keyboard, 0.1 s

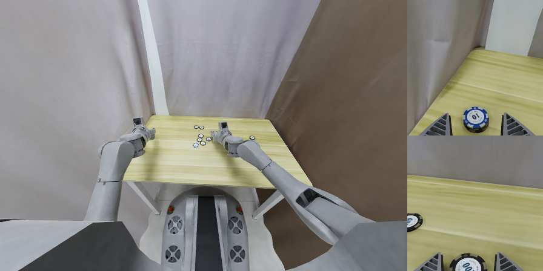R 95 555 644, -15 49 86, 98 0 18, 51. L -345 490 578, -26 50 83, 95 0 30, 51. Base. Camera 571, 1 68 74, 100 -1 0

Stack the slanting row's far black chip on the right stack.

R> r2 w1 x1
